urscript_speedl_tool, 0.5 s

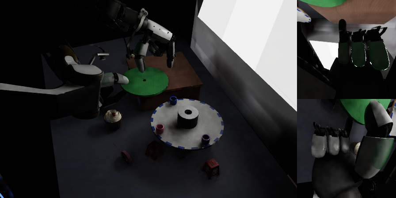R -81 586 767, 99 16 -1, 16 -98 -10, 35, tips 30 104 70, 32 44 75, 19 75 5, 35 73 -7, 50 72 -24. L 25 545 828, 29 63 -72, 88 11 45, 83, tips 35 -133 66, 37 -24 72, 19 -76 8, 34 -74 -5, 46 -74 -24. Camera 667, 0 64 77, 100 0 0

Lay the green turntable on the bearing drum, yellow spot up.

speedl(in_tool([0.000, 0.004, 0.020, 0.00, 0.00, 0.00]), a=5) # right
rq_move(167) # right
set_thumb([0.000, 0.000, 0.000]) # right
set_index([0.000, 0.000, 0.000]) # right
set_middle([0.000, 0.000, 0.000]) # right
set_ring([0.000, 0.000, 0.000]) # right
set_little([0.000, 0.000, 0.000]) # right
speedl(in_tool([0.000, 0.000, 0.000, 0.00, 0.00, 0.00]), a=5) # left
rq_move(20) # left
set_thumb([0.000, 0.000, 0.000]) # left
set_index([0.000, 0.000, 0.000]) # left
set_middle([0.000, 0.000, 0.000]) # left
set_ring([0.000, 0.000, 0.000]) # left
set_little([0.000, 0.000, 0.000]) # left
